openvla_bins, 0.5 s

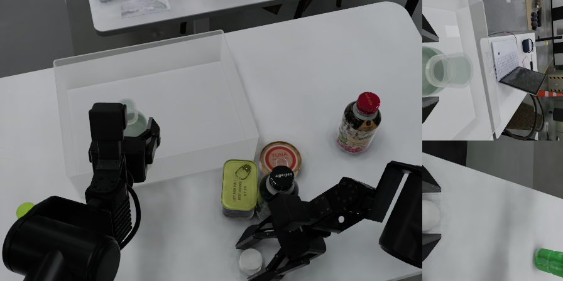R 66 198 864, -72 54 43, -31 -81 50, 51. L -137 -25 885, 2 -55 84, 100 2 -1, 65. Camera 867, 0 -52 -85

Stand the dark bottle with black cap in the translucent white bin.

143 115 105 128 134 145 139 127 135 94 128 128 128 157
